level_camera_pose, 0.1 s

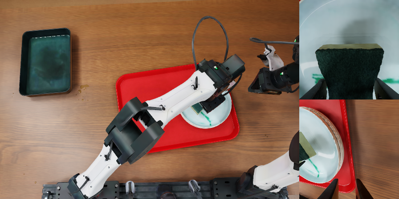R 329 763 271, -39 92 1, 92 39 2, 20. L 177 815 254, 11 99 9, 60 0 -80, 52. Camera 888, -1 95 30, 100 1 0
R582691318461592501592539502020 L544704314511599509560500420052

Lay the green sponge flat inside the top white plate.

R582691318461592501592539502021 L545704314512599509560500420047
